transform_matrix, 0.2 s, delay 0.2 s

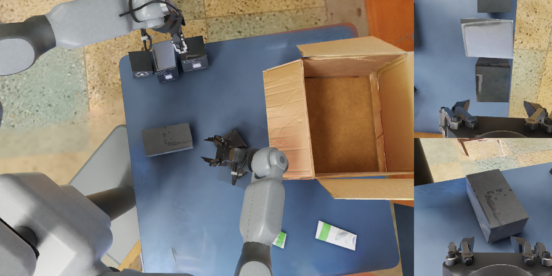R 429 -173 128, -27 58 -77, 87 49 6, 61. L 664 95 272, 19 -18 -97, 66 75 -1, 89. Camera 386 -208 1438, 6 4 -100, 63 -78 1
right matrix: -0.415 0.868 -0.272 0.429 0.649 0.492 0.581 -0.173 0.638 0.064 -0.767 0.128; gripper: 0.061
left matrix: -0.723 0.664 0.192 0.664 0.640 0.748 -0.177 0.095 -0.261 -0.005 -0.965 0.272; gripper: 0.089

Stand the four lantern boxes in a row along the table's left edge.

right matrix: -0.516 0.793 -0.323 0.449 0.630 0.607 0.485 -0.144 0.580 0.047 -0.813 0.104; gripper: 0.060
left matrix: -0.723 0.664 0.191 0.664 0.640 0.747 -0.178 0.094 -0.261 -0.007 -0.965 0.273
